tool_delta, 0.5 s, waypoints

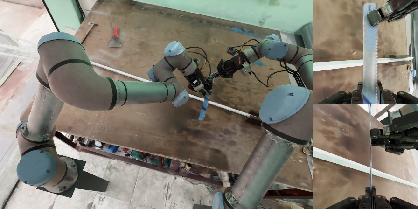R 355 729 591, -75 64 -18, -66 -71 25, 3. L 296 726 475, 66 71 -24, 67 -70 -25, 26. Camera 874, 4 88 48, 100 -5 0

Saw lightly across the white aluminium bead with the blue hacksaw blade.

R501496498501500501497 L500500488500500500523
